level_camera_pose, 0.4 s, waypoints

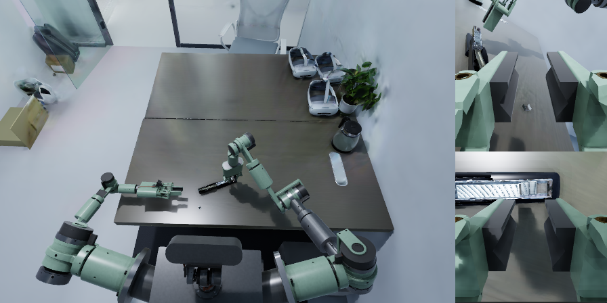R 34 1183 625, 1 99 11, 93 -5 35, 21. L -233 1150 540, 100 1 -4, -3 -51 -86, 21. Camera 1249, 1 83 56, 100 -1 0
R508796406501599511593495535021 L442788385600501496497449414021

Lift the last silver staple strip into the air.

R516792402483595475598515492022 L442788385600501496497449414022
